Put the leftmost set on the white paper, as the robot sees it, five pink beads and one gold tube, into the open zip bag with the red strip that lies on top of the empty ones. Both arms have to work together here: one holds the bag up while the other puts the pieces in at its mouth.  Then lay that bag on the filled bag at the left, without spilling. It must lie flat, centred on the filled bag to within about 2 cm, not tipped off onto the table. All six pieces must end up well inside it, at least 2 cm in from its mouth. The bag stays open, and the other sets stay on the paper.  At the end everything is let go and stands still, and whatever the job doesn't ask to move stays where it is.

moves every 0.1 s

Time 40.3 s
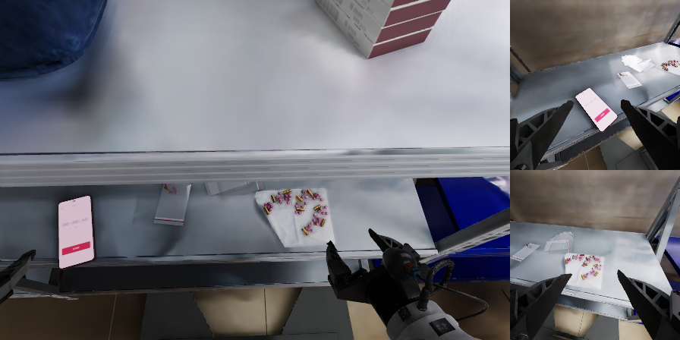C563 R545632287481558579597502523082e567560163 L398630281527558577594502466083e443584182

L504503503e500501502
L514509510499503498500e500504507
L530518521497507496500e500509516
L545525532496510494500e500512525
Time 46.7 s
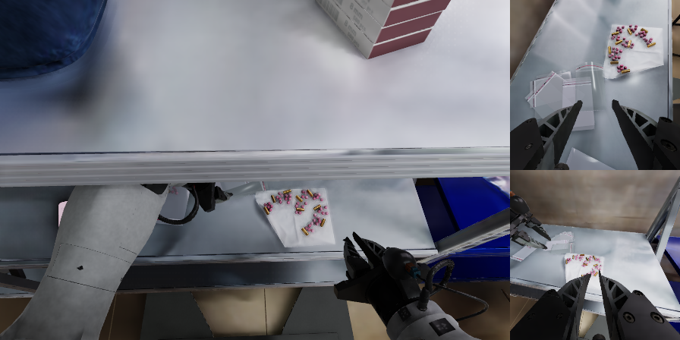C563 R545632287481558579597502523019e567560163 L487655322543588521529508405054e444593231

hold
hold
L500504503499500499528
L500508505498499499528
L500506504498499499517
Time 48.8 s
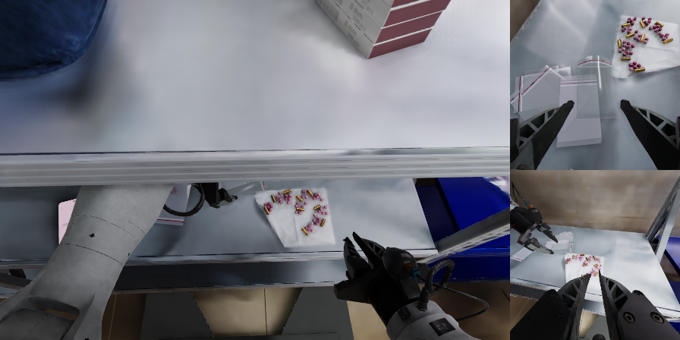C563 R545632287481558579597502523019e567560163 L488663326544588516532501405082e444590240

L500504501
L502504501
L503504501
L503503500
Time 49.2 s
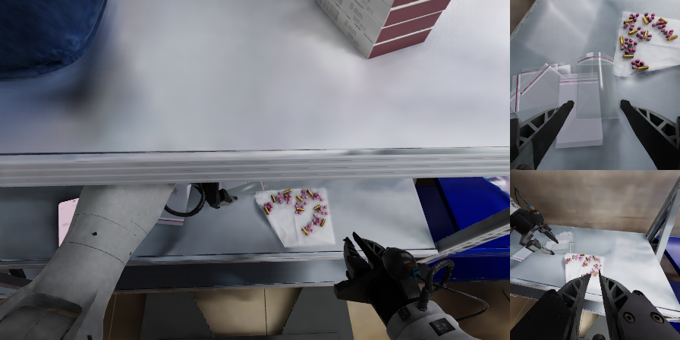C563 R545632287481558579597502523019e567560163 L488665327544589516532501405082e444590240

L502501500
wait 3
L502500498
L502499497
L501500497500500499472
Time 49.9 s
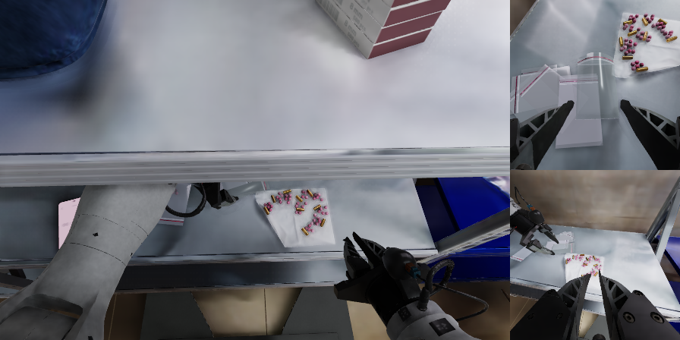C563 R545632287481558579597502523019e567560163 L489665326544588516532501405076e445590240

L500500498500500499472
L499500499500500500483
L499500500500500500488
L499500500500500500488
L499500500500500500488
L499497500
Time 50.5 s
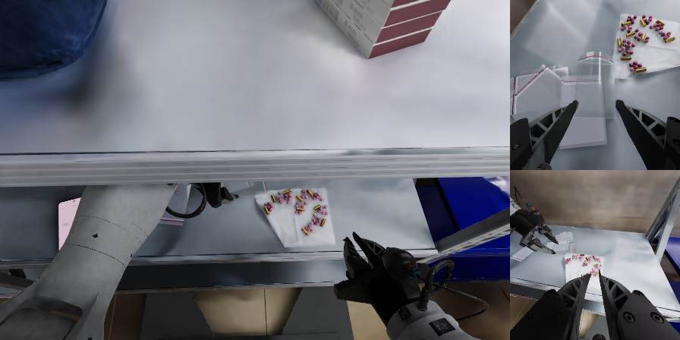C563 R545632287481558579597502523019e567560163 L490665326545588516531501405067e445591240

L499494500
L499495501
L499499501
hold
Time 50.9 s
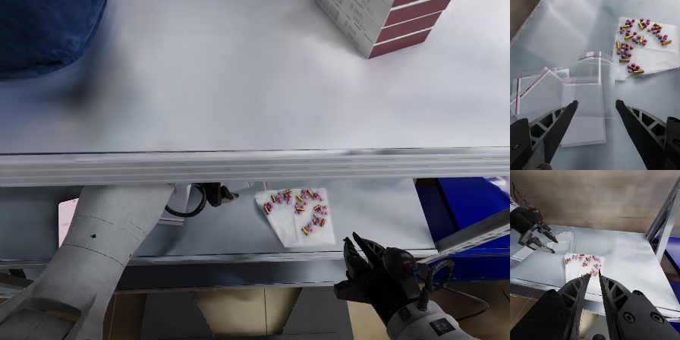C563 R545632287481558579597502523019e567560163 L490663326545588516531501405067e444591240

hold
L496500501500498501490
L494500501500497501490
L495500502
L495501502500498500490
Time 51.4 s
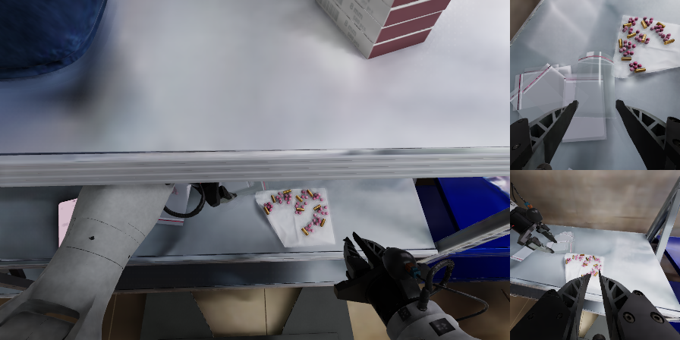C563 R545632287481558579597502523019e567560163 L488664326544588516533501406067e444591239

L495500502500497500490
L494501502500497500490
L495501501500497500490
L496500501
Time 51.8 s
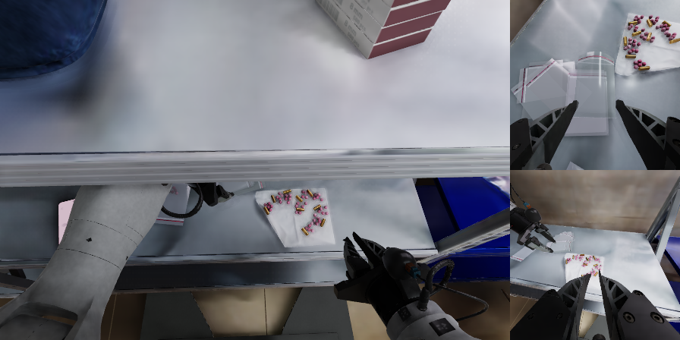C563 R545632287481558579597502523019e567560163 L486664327543588518537501407067e444591238

L497501501
L496502502
L496503502
L498501502500499500514
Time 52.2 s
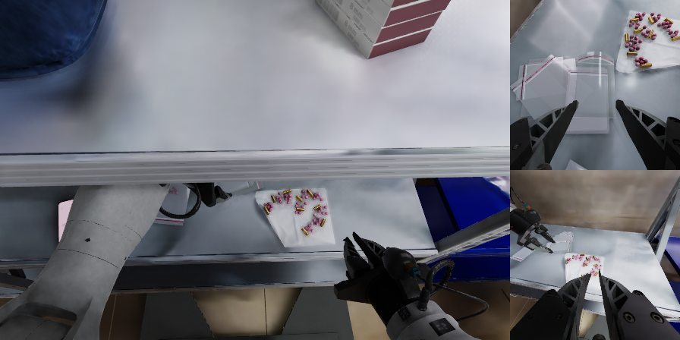C563 R545632287481558579597502523019e567560163 L485665327543588518538501407068e444591238

L499500502501499500512
L500499502501499500508
hold
hold
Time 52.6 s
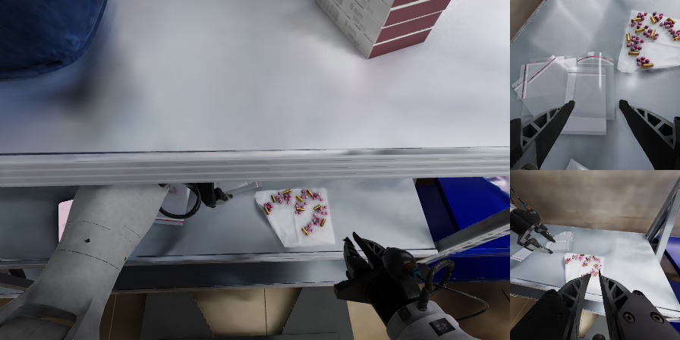C563 R545632287481558579597502523019e567560163 L485665327543588519538501408077e444591238

hold
L501501501503502501500
L502502502506504502500
L503503499505503502500
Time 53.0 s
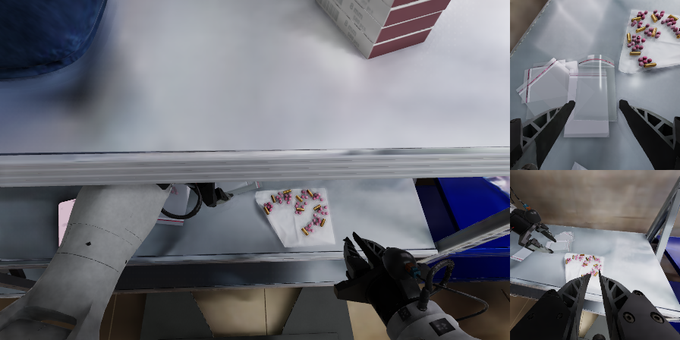C563 R545632287481558579597502523019e567560163 L485665328542588522536506407077e444591237

L502503498503502502500
L501502499
hold
hold
hold
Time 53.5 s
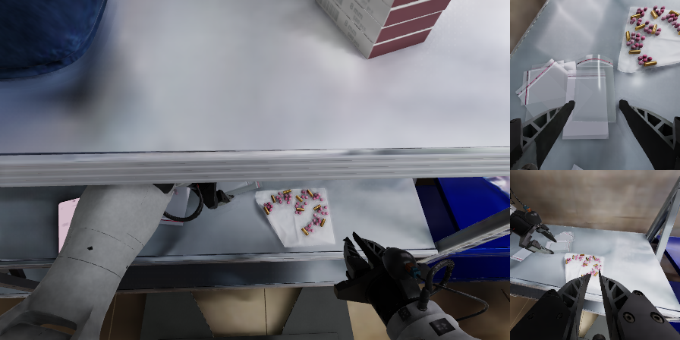C563 R545632287481558579597502523019e567560163 L486665328541588523535508407077e444591236

L500501500500500500476
L500501500500500500476
L500500500500500500487
L500500499500500500488
L500500499500500500488
L500500499500500500488
L500497500
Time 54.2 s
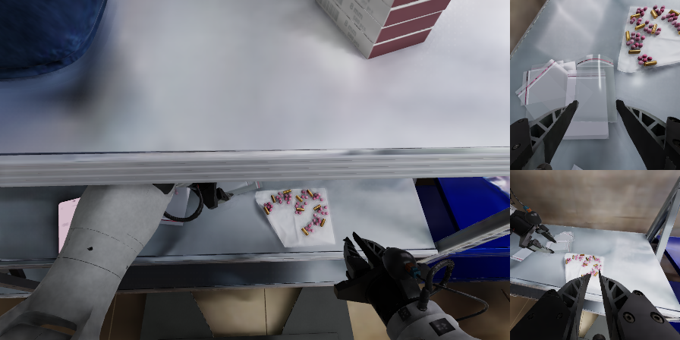C563 R545632287481558579597502523019e567560163 L486665328541588524535509407067e444592236

L500493500
L500487497
L500483493
L500480486
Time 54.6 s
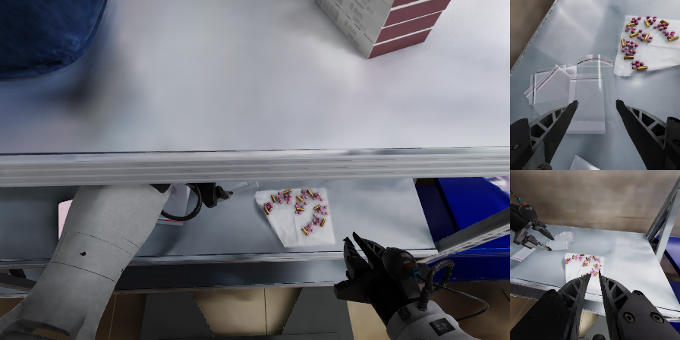C563 R545632287481558579597502523019e567560163 L486661327541588524535509407067e443592234

L500478480
L500487486
L500497494
hold
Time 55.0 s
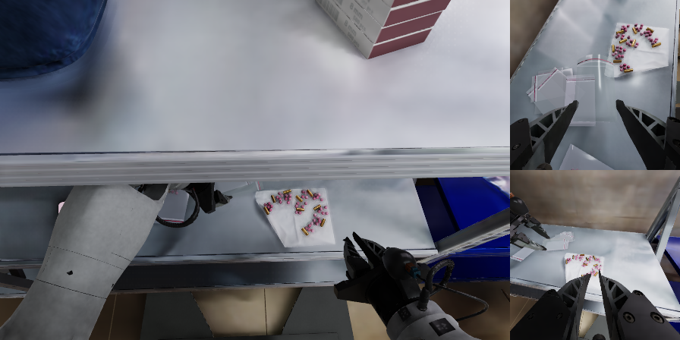C563 R545632287481558579597502523019e567560163 L486655322541588524535509407067e440592229

hold
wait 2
L500501498499501499490e500500501
L499505495498503496490e498499501
L497510491496505491490e496499502
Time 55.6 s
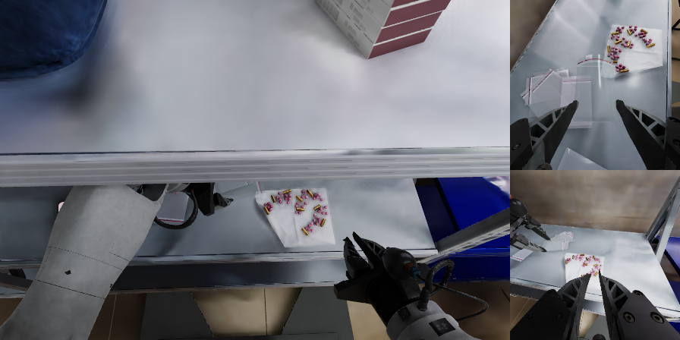C563 R545632287481558579597502523019e567560163 L487657320546586520531506405067e440592229

L492512487495506488490e495499503
L489511486495507485490e494498504
L488507485496507482490e493498505
L485503487498505481490e493498504
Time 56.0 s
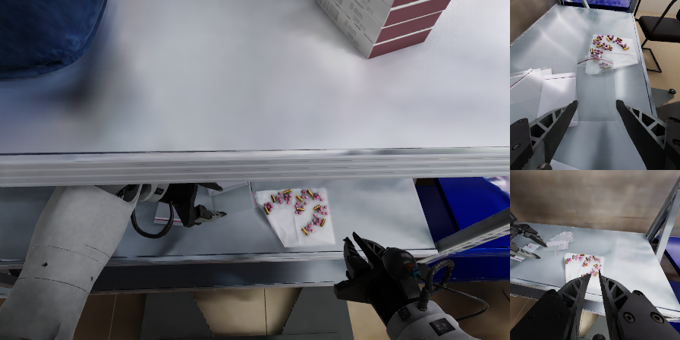C563 R545632287481558579597502523019e567560163 L484660313567573509519495402067e437592230

L482499489501503480490e493498503
L481496492503501481490e493498503
L480494494505500483490e493498503
L482493497506499486490e494498503
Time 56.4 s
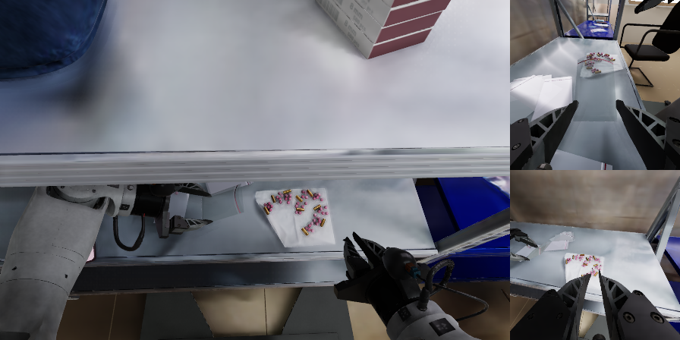C563 R545632287481558579597502523019e567560163 L478658309585552511514497401067e435591231

L485495499505498490490e496498502
L490497500503498494490e498499502
L495498501e499499501
L499499502
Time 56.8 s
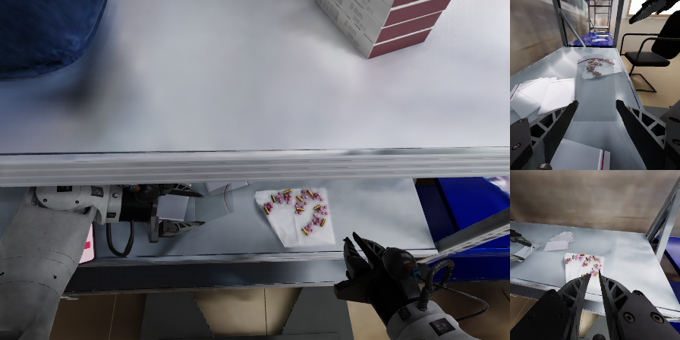C563 R545632287481558579597502523019e567560163 L474657308588546514516499401067e434590232

L500499502
L500499502
L500499502
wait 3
R499504501e498504502
R495515504497499499500e492513507
R488528510493498497500e485526515
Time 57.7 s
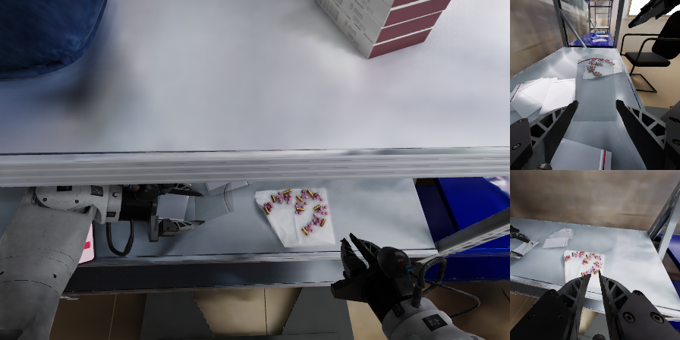C563 R544636288481562577597501524019e565564165 L474657309588546514516499401067e434590232

R481537517491498497500e478536524
R472540523490497498500e473541532
R464540528489496498500e469542540
R457533533489495498500e468540547
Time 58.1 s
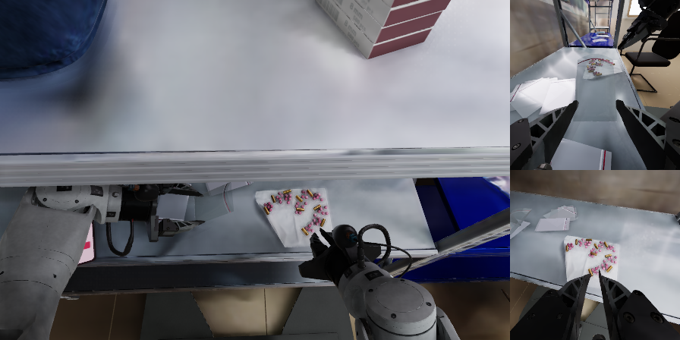C563 R533653296481574564596499528019e554579178 L474657309588546514516499401067e434590232

R453524536489495498500e468534551
R453514536491495498500e471527550
R457506533493495498500e475520545
R466501526495496499500e481513536
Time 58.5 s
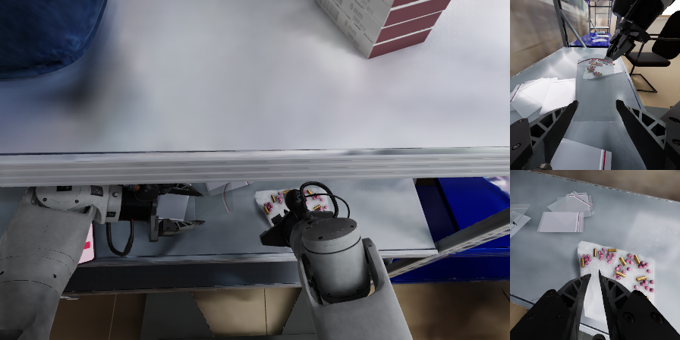C563 R516659308481583553594500535019e543589195 L474657309588546514516499401067e434590232

R478498517497497500500e488507523
R491499507e495502510
R497500502
hold
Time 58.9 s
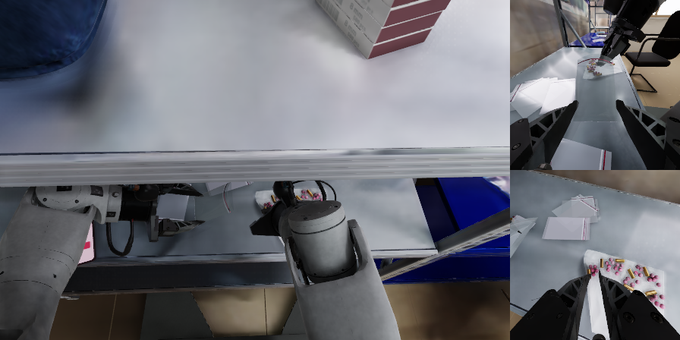C563 R512659311480584551593500537019e541590201 L474657309588546514516499401067e434590232

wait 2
Re503501500 Le500500500
R499502501
R499504503
R499503503e502501503 Le500500500
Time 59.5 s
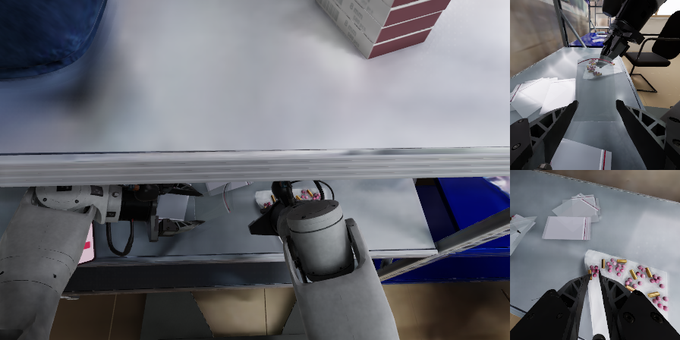C563 R511659312480584550593501537019e541591201 L474657309588546514516499401067e434590232

R499502504500501499500
R499501502e503501503 Le500500500
R498503502
R498504504
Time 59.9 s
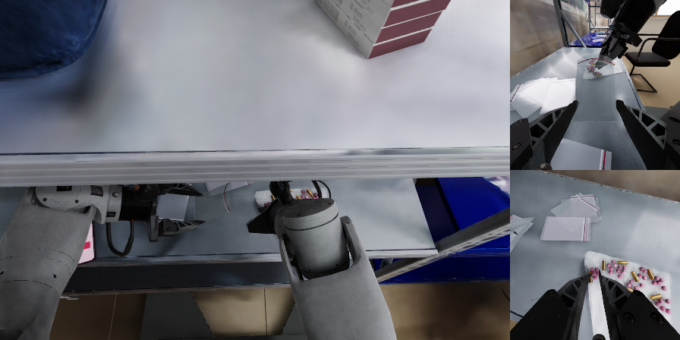C563 R511661313481584550593500536019e541591203 L474657309588546514516499401067e434590232

R499503503e501501503 Le500500500
R499502504501501501500
R498503504
R499503503e502501504 Le500500500
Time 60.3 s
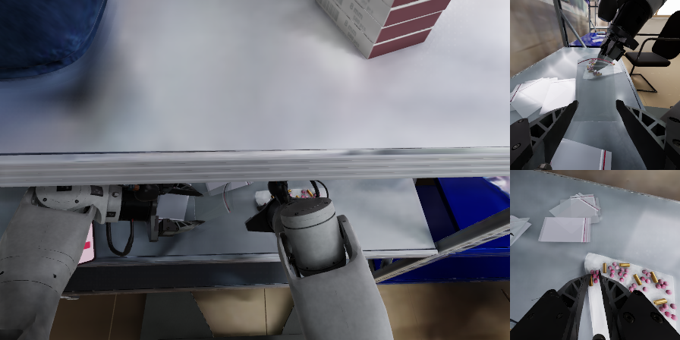C563 R510662314480584551594500535019e541592204 L474657309588546514516499401067e434590232

R499503503
R499503504500501499500
R499505503
R498503502e502501503 Le500500500
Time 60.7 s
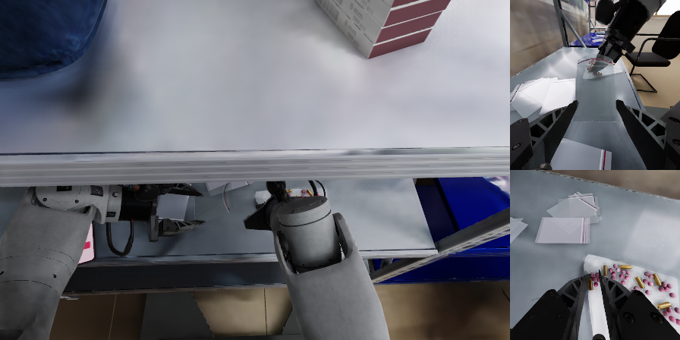C563 R509663315481584551594500534019e541592205 L474657309588546514516499401067e434590232

R500504501
R500504501
R500504501
R500504501
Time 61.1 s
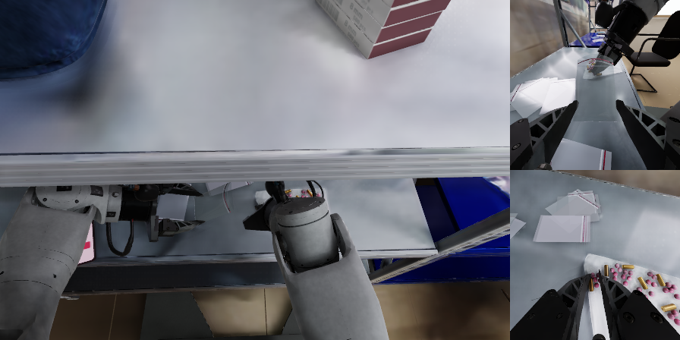C563 R509665315481584551594500535019e541592206 L474657309588546514516499401067e434590232

R500503501
R501503501
R501502501
R501502501
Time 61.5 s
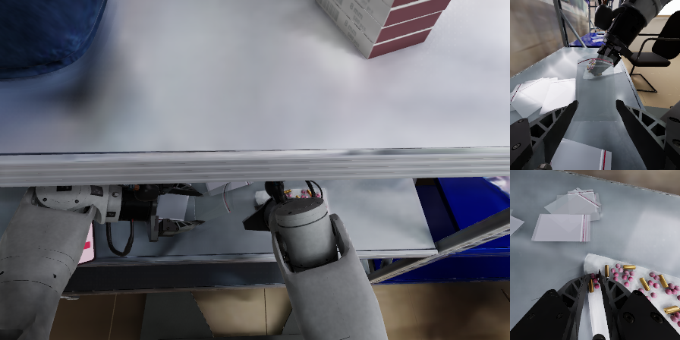C563 R509666315481584551594500535019e541592207 L474657309588546514516499401067e434590232

Re501500501 Le500500500
hold
R500500500
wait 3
R501500500
R501500499
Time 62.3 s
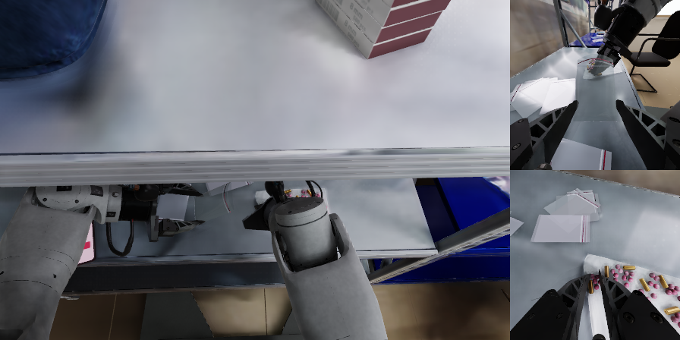C563 R509666316481584551594500534019e541592207 L474657309588546514516499401067e434590232

R501500499500500500490
R501500500500499500490
R501500500500500500495
hold
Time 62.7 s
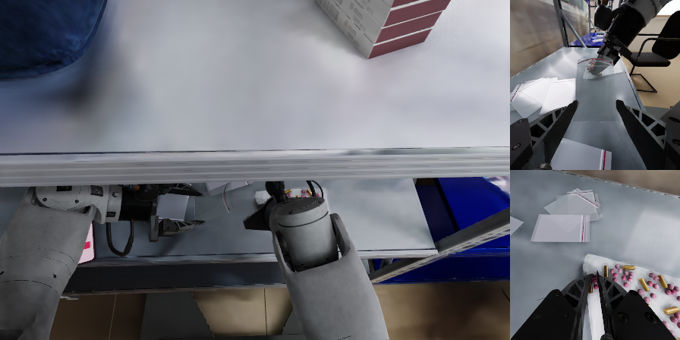C563 R509666316481584551594500535012e542592207 L474657309588546514516499401067e434590232

hold
hold
R500496500
R500492500
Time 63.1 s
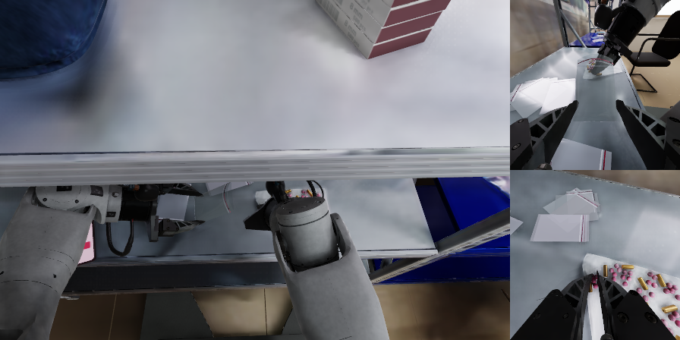C563 R510665316482584551594500534012e542592207 L474657309588546514516499401067e434590232

R499489500501496501500
R498489500503492502500
R498487500504487503500
R494484499505483504500
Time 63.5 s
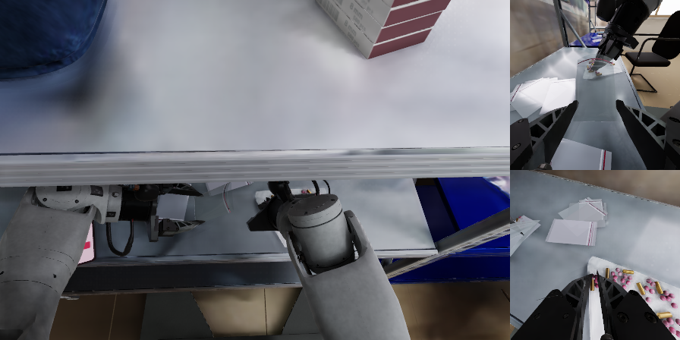C563 R508660315471581550588502547012e550593207 L474657309588546514516499401067e434590232

R494484501506481503500e529501503
R492484501507481503500e526500505
R493485501506482504500
R494486499506482503500
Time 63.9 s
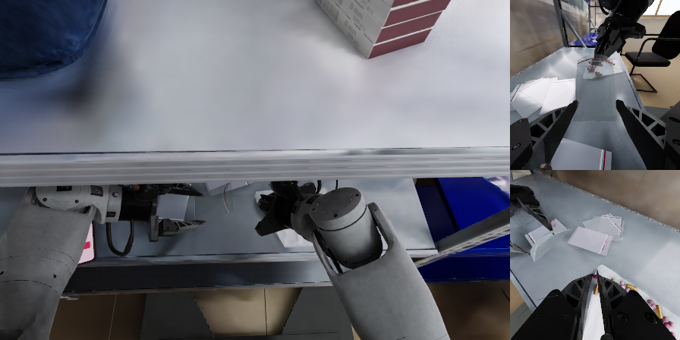C563 R505654314453575547572502569012e562593209 L474657309588546514516499401067e434590232

R493485500506482503500
R491485499506482504500
R492486500506482504500
R493488499506482503500
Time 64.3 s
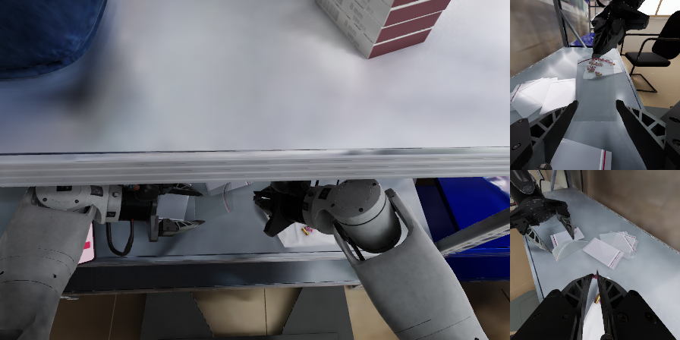C563 R501648313438568538552499586012e571592215 L474657309588546514516499401067e434590232

R494487500506482503500
R493487499505481503500
R493488499506482503500
R493488500506482503500
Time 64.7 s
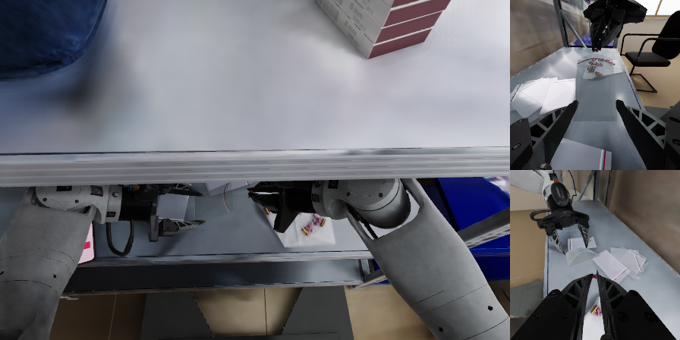C563 R498643312425562525527494596012e577590223 L474657309588546514516499401067e434590232

R491494499504484503500
R491498501504488502500
R491501499503491501500
R492501499502493501500
